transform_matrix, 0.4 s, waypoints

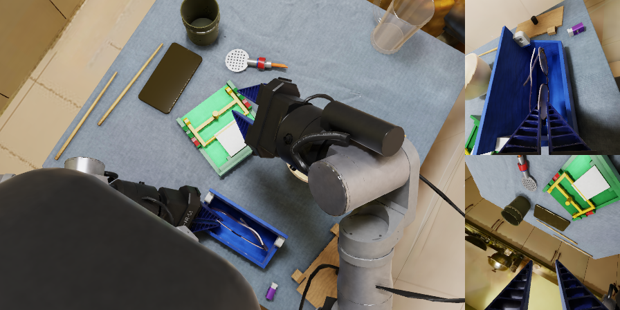R 349 39 228, 21 65 -73, -86 -23 -46, 34. L 157 -27 57, 28 -77 -58, -90 0 -43, 10. Camera 167 -56 904, 14 9 -99, 52 -85 0
right matrix: 0.464 -0.860 0.211 0.349 -0.721 -0.229 0.653 0.039 -0.514 -0.456 -0.727 0.228; gripper: 0.034
left matrix: -0.334 -0.901 0.278 0.157 -0.642 0.001 -0.766 -0.027 0.690 -0.435 -0.579 0.057; gripper: 0.010

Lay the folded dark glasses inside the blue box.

right matrix: 0.164 -0.961 0.225 0.346 -0.782 0.012 0.623 0.057 -0.601 -0.278 -0.749 0.184; gripper: 0.035
left matrix: -0.332 -0.900 0.281 0.157 -0.650 0.002 -0.760 -0.024 0.684 -0.435 -0.585 0.036; gripper: 0.027
